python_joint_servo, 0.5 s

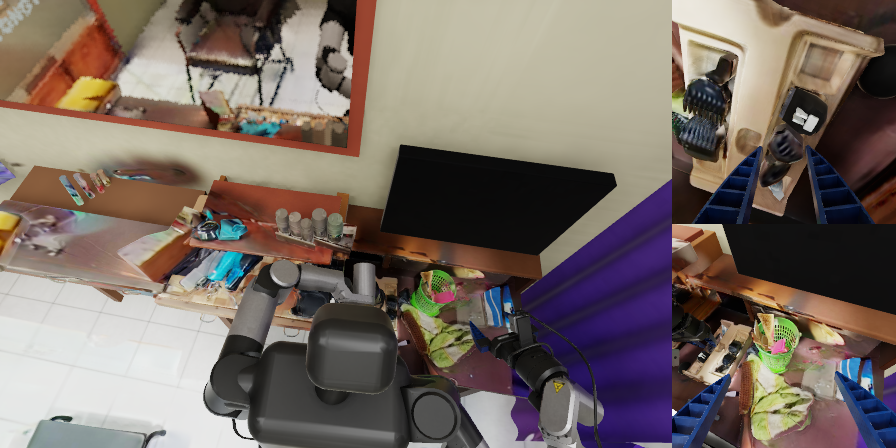R joints 62 -47 -69 -129 57 -57 45, 240 -422 343, 76 29 -59, 35 -94 -1, 102. L joints -87 14 -91 -76 -106 -60 -15, 350 -103 59, 12 -13 -98, -31 94 -16, 41. Camera -85 1 1368, 50 3 -86, 9 -100 2
right.servo_j([1.077, -0.826, -1.201, -2.257, 0.997, -0.989, 0.781])
right.gripper.move(0.102)
left.servo_j([-1.523, 0.248, -1.588, -1.323, -1.855, -1.052, -0.259])
left.gripper.move(0.041)

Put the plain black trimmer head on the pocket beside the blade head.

left.servo_j([-1.677, 0.389, -1.473, -1.548, -1.735, -1.207, -0.305])
left.gripper.move(0.054)
